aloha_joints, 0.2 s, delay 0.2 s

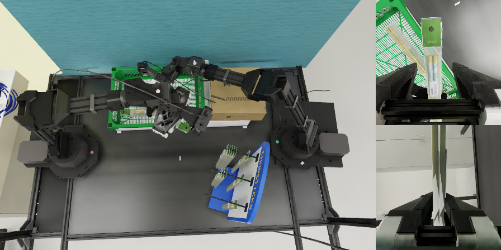R joints -22 40 -26 83 85 -12, 74 118 231, -85 51 -13, 11 -7 -99, 9. L joints 4 11 -17 1 93 35, 33 33 261, 0 -4 -100, -85 52 -2, 47. Camera -251 1 1032, 33 -1 -95, -4 -100 0
[0.066, 0.196, -0.289, 0.013, 1.623, 0.616, 0.84, -0.385, 0.691, -0.455, 1.456, 1.485, -0.213, 0.15]

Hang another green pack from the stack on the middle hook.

[0.078, 0.198, -0.243, 0.015, 1.611, 0.621, 0.70, -0.385, 0.691, -0.455, 1.456, 1.485, -0.213, 0.09]
